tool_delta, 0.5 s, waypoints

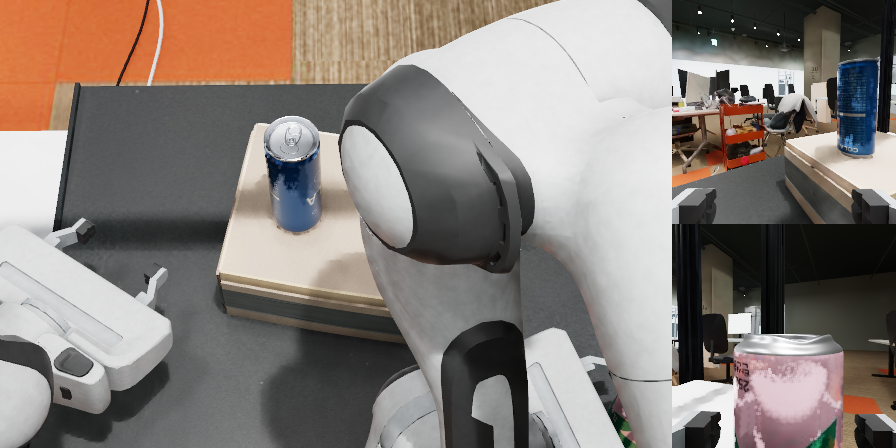R 288 917 321, 94 1 33, 33 1 -94, 75. L -212 866 462, 54 14 83, 84 2 -54, 76. Camera 1000, 0 87 50, 100 0 0

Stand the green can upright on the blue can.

R500500500500500500499 L513484482500497497502
